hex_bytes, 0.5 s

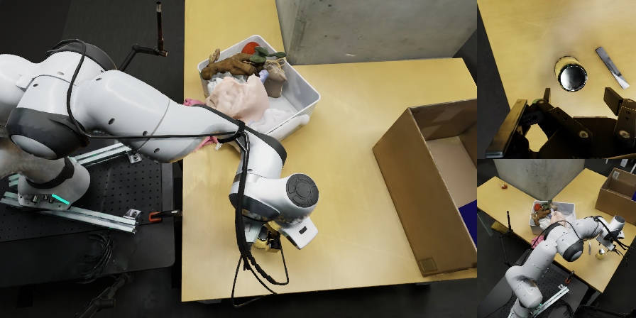R 101 895 214, -8 100 1, 9 -1 100, 80. Camera 1017, 1 89 45, 100 -1 0

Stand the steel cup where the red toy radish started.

80E84269B7F88097FD190
